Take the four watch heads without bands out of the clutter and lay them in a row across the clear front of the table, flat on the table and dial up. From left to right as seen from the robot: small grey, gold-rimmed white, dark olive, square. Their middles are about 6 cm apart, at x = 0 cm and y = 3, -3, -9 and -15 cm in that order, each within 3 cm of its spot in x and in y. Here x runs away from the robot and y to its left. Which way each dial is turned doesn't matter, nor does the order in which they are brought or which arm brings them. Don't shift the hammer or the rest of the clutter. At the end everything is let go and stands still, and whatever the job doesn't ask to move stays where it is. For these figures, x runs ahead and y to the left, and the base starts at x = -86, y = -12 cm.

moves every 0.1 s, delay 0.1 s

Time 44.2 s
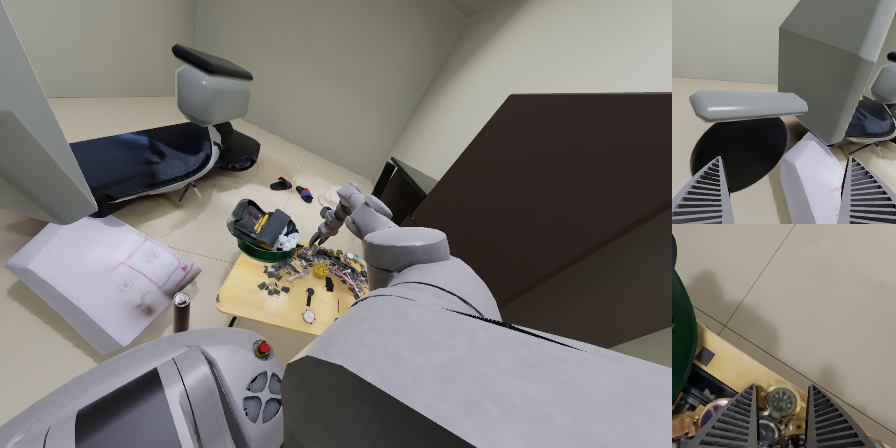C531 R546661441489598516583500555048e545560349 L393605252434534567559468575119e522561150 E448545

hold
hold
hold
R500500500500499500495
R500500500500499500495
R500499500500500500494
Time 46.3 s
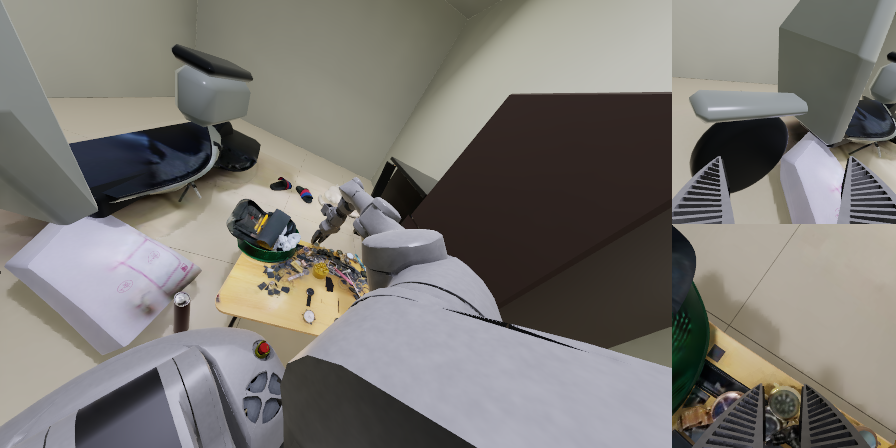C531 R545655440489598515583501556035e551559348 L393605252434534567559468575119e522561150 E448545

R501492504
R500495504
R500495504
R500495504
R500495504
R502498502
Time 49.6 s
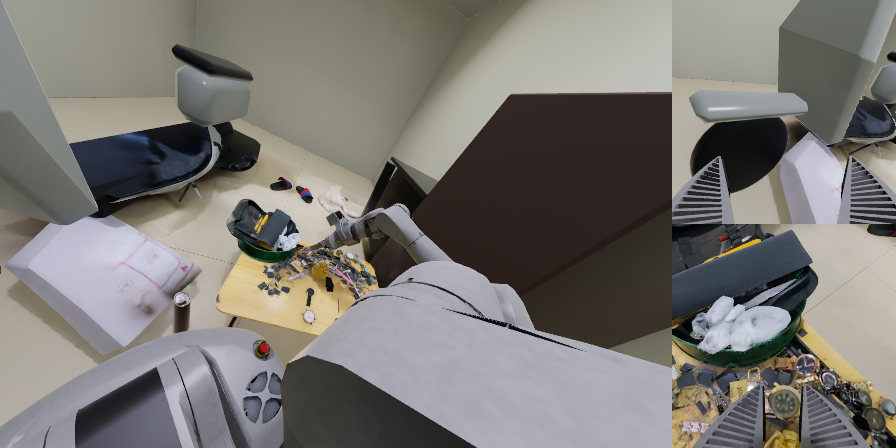C531 R539635404468587539564489576035e605562304 L393605252434534567559468575119e522561150 E448545

R498504437496488495500
R497506438495487495500
R497508437494487494500e517471484
R496513439493486493500e513470492
R495518437492485493500
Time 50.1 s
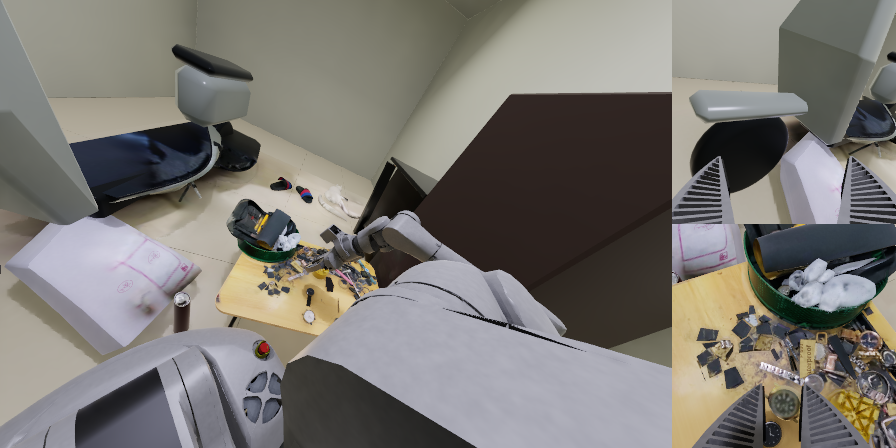C531 R537636374469592525544490589035e614552294 L393605252434534567559468575119e522561150 E448545

R494522443492486493500
R494526446492486493500
R496530454493488493500
R497530462494490493500e495489519
R497526475496492495500e494491519
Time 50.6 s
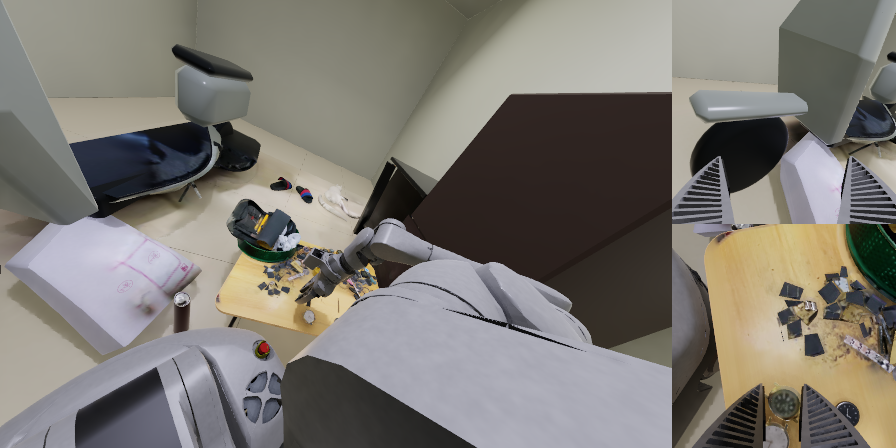C531 R535648349477597508522498597035e615545296 L393605252434534567559468575119e522561150 E448545

R499525480496494497500
R499520491498498498500
R499516498
R497511500
R497508499
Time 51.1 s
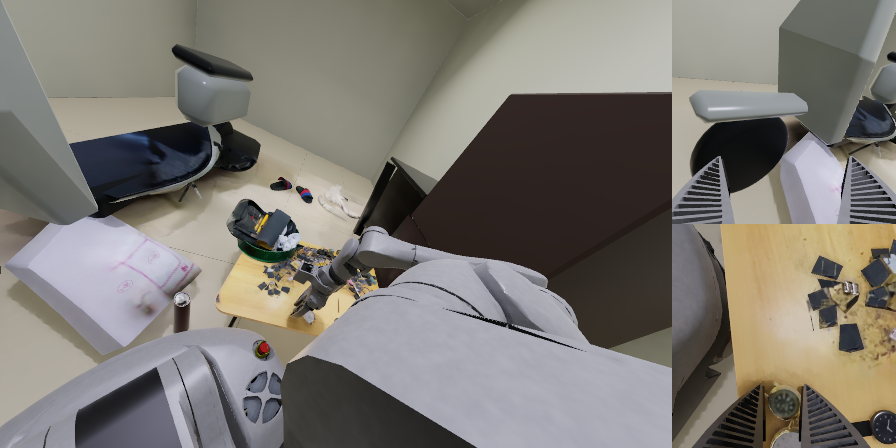C531 R535658343482598503516500599035e613544302 L393605252434534567559468575119e522561150 E448545

R497505499
R498504499e500496502
R498503500e500495502
R499502498
hold
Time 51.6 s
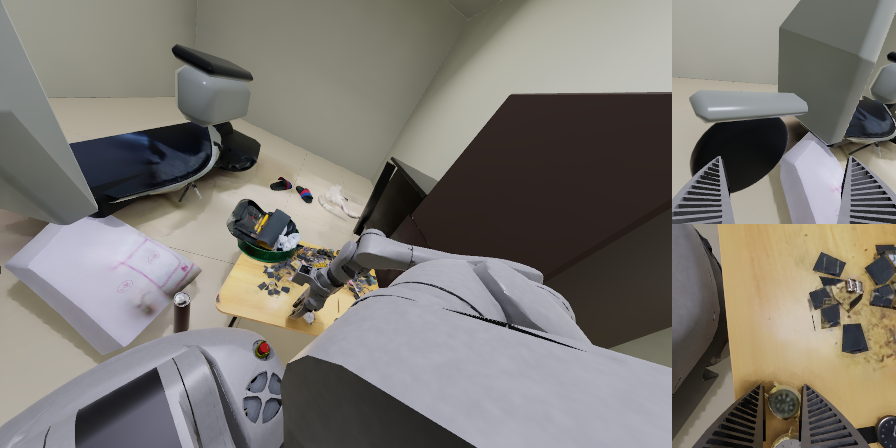C531 R535660343481598503516500599035e612544303 L393605252434534567559468575119e522561150 E448545

hold
hold
hold
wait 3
R500500500500500500514
R500500500500500500513
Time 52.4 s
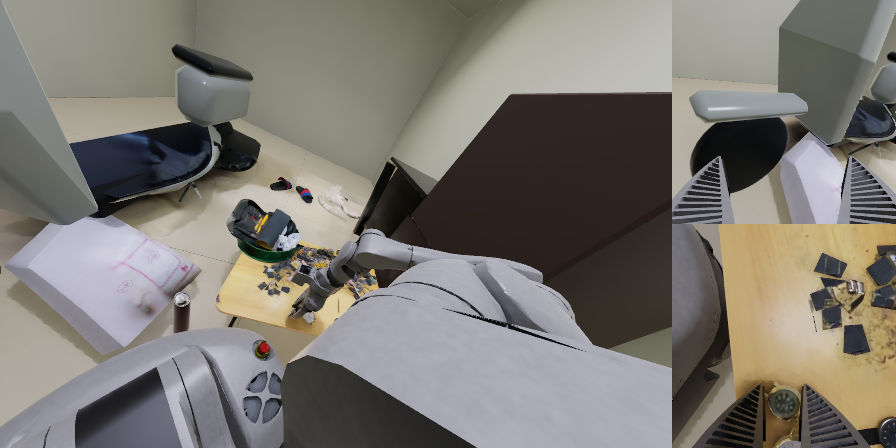C531 R534660343481598503516500599037e612544303 L393605252434534567559468575119e522561150 E448545

R500500500500500500508
hold
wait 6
R500496500
R500493500
R501489498
